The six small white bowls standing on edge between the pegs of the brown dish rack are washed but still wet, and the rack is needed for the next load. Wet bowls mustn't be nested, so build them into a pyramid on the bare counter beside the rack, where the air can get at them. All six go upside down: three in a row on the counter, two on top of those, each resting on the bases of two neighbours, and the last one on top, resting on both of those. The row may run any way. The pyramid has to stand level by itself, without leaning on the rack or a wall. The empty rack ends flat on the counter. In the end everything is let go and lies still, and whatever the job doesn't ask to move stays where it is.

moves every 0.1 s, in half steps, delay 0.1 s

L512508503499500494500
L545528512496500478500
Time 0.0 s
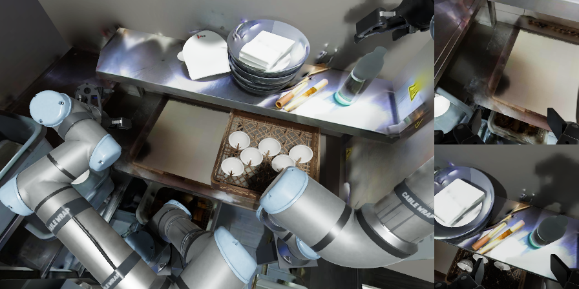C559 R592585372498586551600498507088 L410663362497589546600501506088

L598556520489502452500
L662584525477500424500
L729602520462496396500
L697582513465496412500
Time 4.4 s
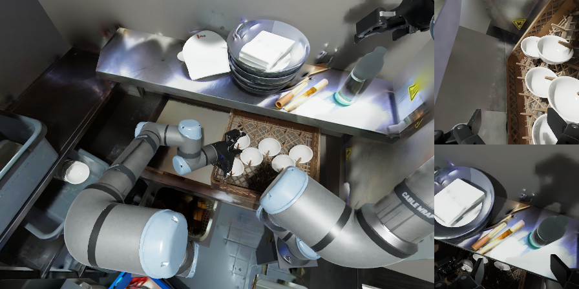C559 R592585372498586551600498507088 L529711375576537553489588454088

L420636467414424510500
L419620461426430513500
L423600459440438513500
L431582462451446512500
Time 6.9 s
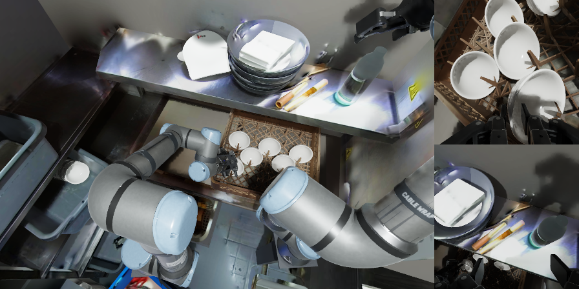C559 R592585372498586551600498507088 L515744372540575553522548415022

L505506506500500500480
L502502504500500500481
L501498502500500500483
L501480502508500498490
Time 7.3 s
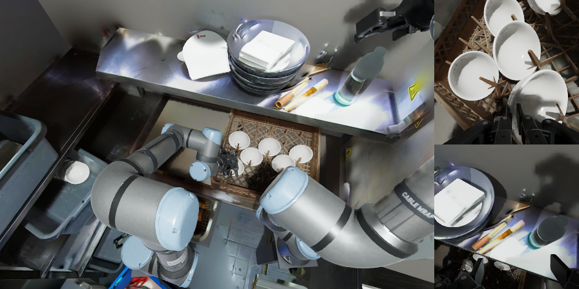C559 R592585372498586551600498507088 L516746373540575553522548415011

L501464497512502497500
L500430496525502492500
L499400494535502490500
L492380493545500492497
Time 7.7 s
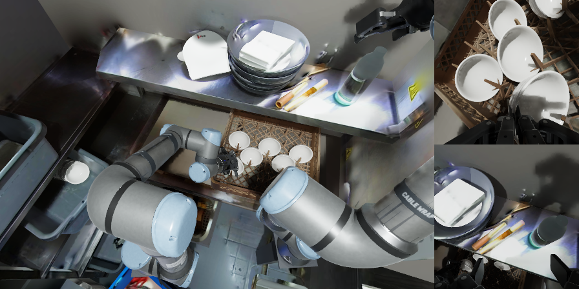C559 R592585372498586551600498507088 L516742373541571557523552418004

L485370492552498493497
L467376500552492502497
L452386507553486510497
L439394516552482517497
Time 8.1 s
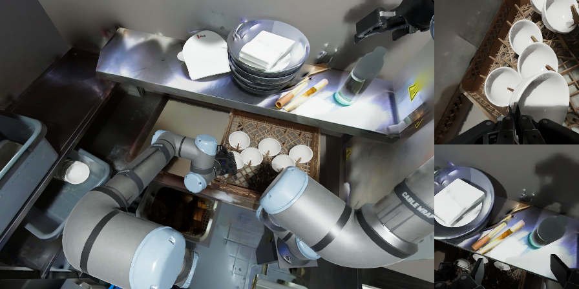C559 R592585372498586551600498507088 L515729372543559568525565428004

L430400520552480522497
L426404522551478524497
L424406523550478527497
L441428517538482520497
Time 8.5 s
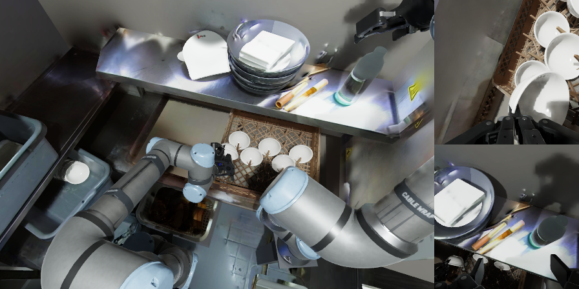C559 R592585372498586551600498507088 L506715375532544584524582448004

L459450513527488514497
L477470507515492508497
L488484503508496503497
L496492500
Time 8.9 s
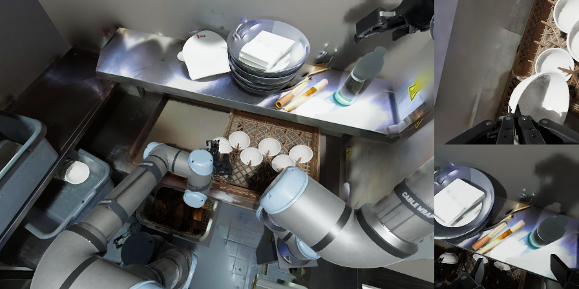C559 R592585372498586551600498507088 L500708377524534591520590461004

L498494501
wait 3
L499498512
L497502541505498502497
L492508590511496504497
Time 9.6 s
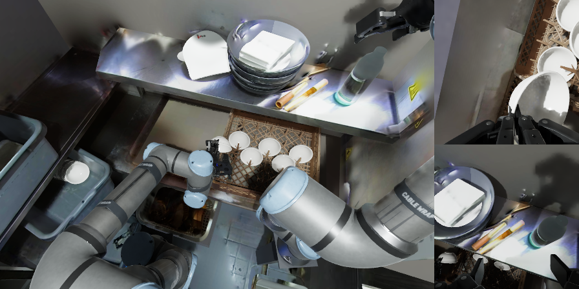C559 R592585372498586551600498507088 L500708377523533591521590462004

L481518646518494505497
L463530701524490509497
L439546746531486510497
L445540701525488510497
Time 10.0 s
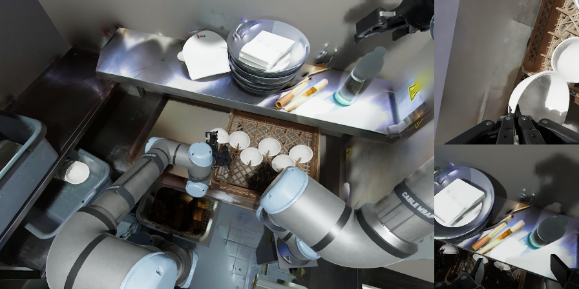C559 R592585372498586551600498507088 L498710392520528594520593468004

L422554718527486511497
L396572729531486514497
L410560684526488512497
L383578697529486515497
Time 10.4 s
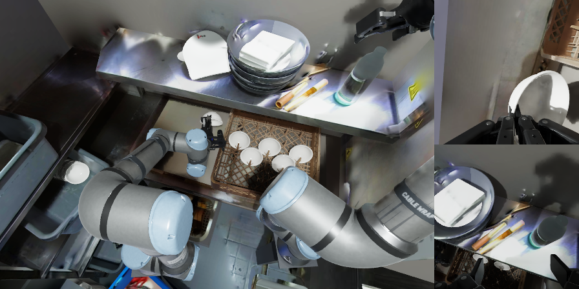C559 R592585372498586551600498507088 L489716419513517598517597481004

L361594697531484519497
L384578652525486515497
L366592652526484518497
L357598638525484519497
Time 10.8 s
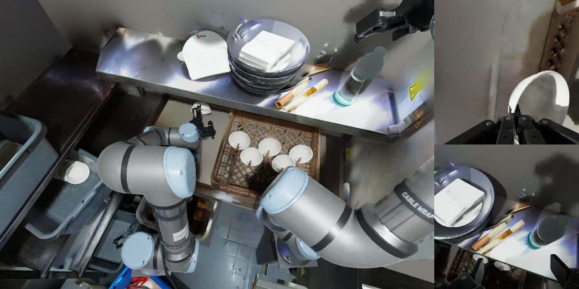C559 R592585372498586551600498507088 L475725442507506600511599493004

L351602626525484519497
L360598606522486518497
L388578577516488515497
L426554548511492510497
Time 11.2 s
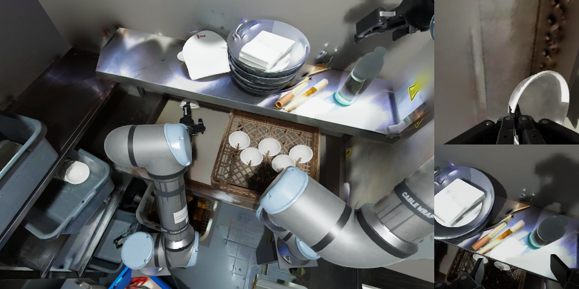C559 R592585372498586551600498507088 L458737457500496600504600504004

L456532528507496506497
L478518515
L490510507
L495506504
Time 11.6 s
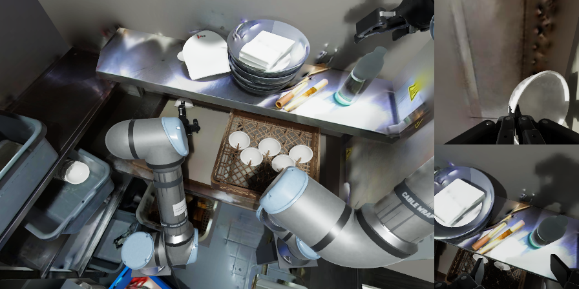C559 R592585372498586551600498507088 L451741462498492600501600508004

L498504501
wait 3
L500512500
L500524500
L500530500
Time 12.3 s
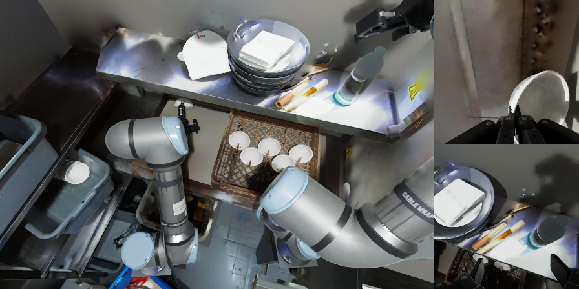C559 R592585372498586551600498507088 L451742462498492600500600508004

L500532500
L500526500
L500518500
L500516500483502501516
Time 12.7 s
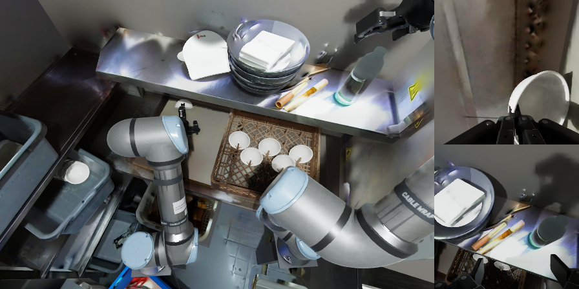C559 R592585372498586551600498507088 L451745462498492600500600508004

L499514498467502500516
L499520494452502501530
L497526488442502499530
L498530486437500499539
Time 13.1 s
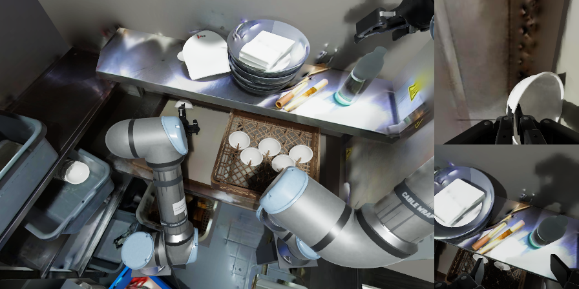C559 R592585372498586551600498507088 L451748462499503600500600497014

L500526487437502499527
L499532485436502500533
L500534482436502500525
L500538482436502500529
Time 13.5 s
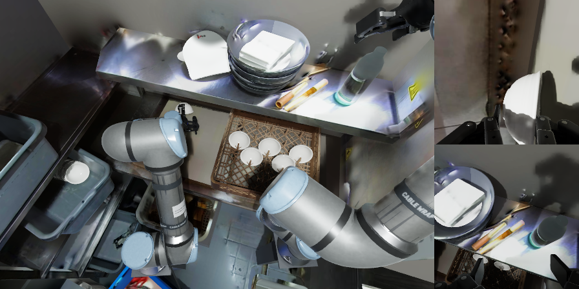C559 R592585372498586551600498507088 L451752460499529596501596471043

L500538480436502500522
L501536473452500501517
L500536467465500501510
L500526471480500500506
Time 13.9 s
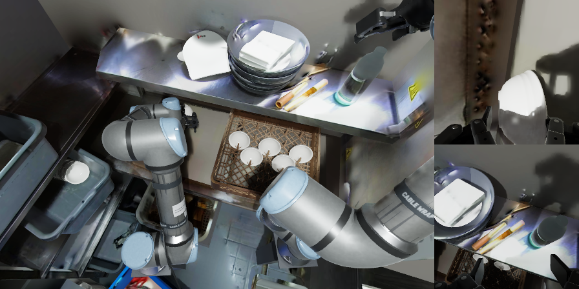C559 R592585372498586551600498507088 L450757458500552585500585448065

L502522471489500501500
L502518471
L500516467
L499510465
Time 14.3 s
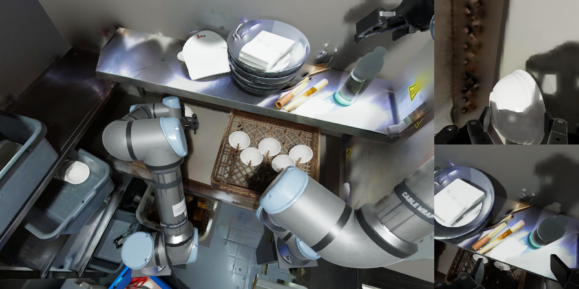C559 R592585372498586551600498507088 L451760454500557582500582443068

L498504463
L500500462
L500498462
L502498462
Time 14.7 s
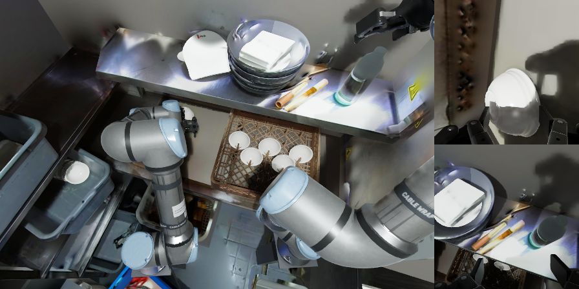C559 R592585372498586551600498507088 L450761450500558582500582442068

L505466449500500500472
L508434437500500500472
L514408422500500500472
L522392410
